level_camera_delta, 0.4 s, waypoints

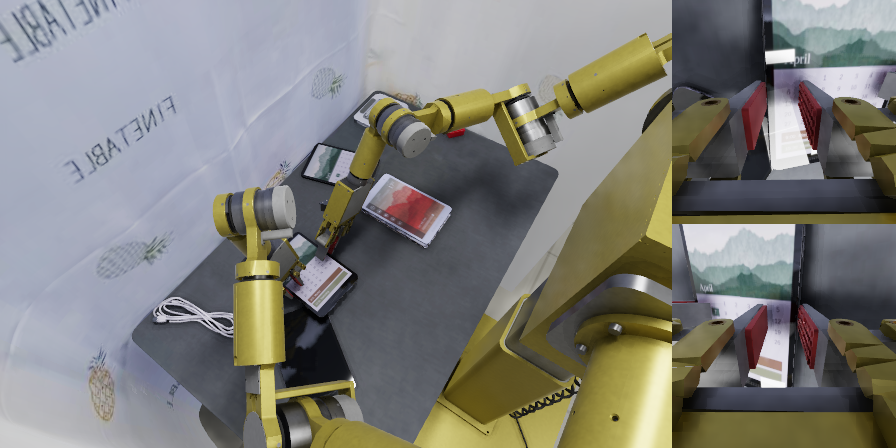R -26 832 467, -33 89 -31, 55 45 70, 26. L -98 829 374, 17 98 12, 61 -20 76, 26. Camera 876, 0 84 54, 100 0 0

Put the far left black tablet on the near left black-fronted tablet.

R499498498500499500498 L505500501500499498498
